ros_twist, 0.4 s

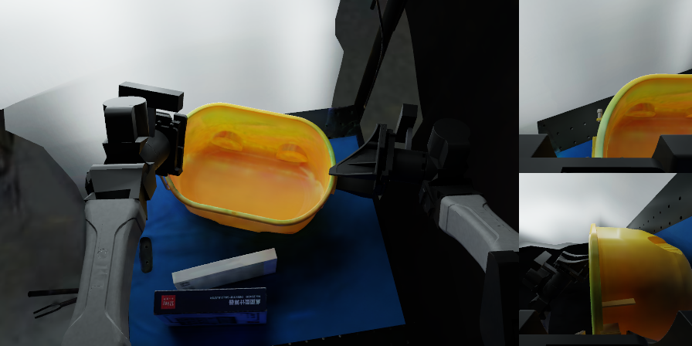R 496 -121 128, 34 94 -9, -6 -7 -100, 46. L 585 158 133, 69 -27 -67, -35 -94 1, 35. Camera 170 59 929, 40 -6 -91, -14 -99 0

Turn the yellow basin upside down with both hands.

right_twist: {linear: {x: 0.000, y: -0.001, z: -0.002}, angular: {x: 0.00, y: 0.00, z: 0.00}}
right_gripper: {position: 0.050}
left_twist: {linear: {x: -0.001, y: 0.000, z: 0.000}, angular: {x: 0.00, y: 0.01, z: 0.00}}
left_gripper: {position: 0.040}
